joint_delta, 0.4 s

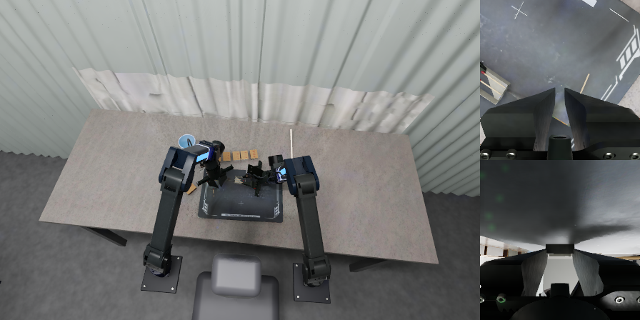R joints 14 151 82 7 -53 -59, 415 -6 17, 5 84 -54, -100 7 0, 31. L joints -16 139 92 -49 12 -47, 365 107 50, -21 -16 -96, -52 85 -3, 11. Camera -100 -21 1161, 48 3 -88, 6 -100 0

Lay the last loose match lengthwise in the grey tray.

R500500500500500500490 L502487447533450645499
